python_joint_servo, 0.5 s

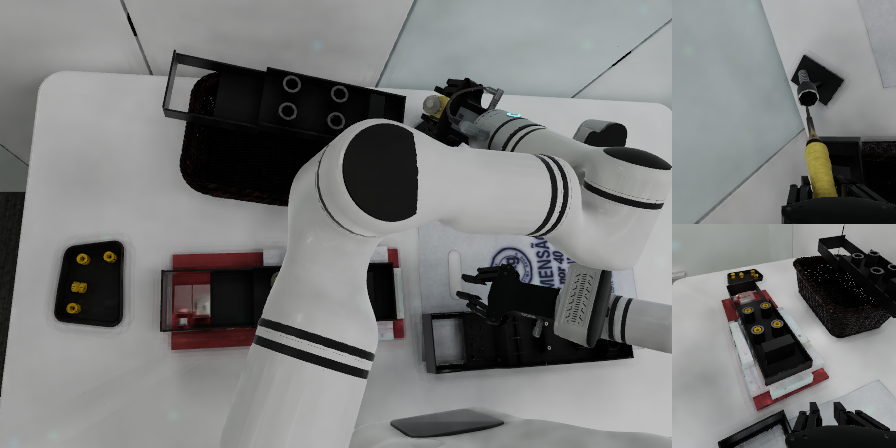R joints -5 79 -129 -115 -110 -37 134, 215 -100 109, 27 65 -71, 92 -39 0, 16. L joints -105 -103 -34 -71 -58 88 194, 440 -21 257, 61 13 -78, -77 35 -54, 27. Camera 148 208 858, 22 -14 -97, -4 -99 14
right.servo_j([-0.079, 1.387, -2.259, -2.005, -1.923, -0.654, 2.337])
right.gripper.move(0.016)
left.servo_j([-1.837, -1.793, -0.597, -1.241, -1.009, 1.538, 3.387])
left.gripper.move(0.027)

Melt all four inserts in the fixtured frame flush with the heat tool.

left.servo_j([-1.839, -1.918, -0.499, -1.162, -0.906, 1.457, 3.368])
left.gripper.move(0.000)
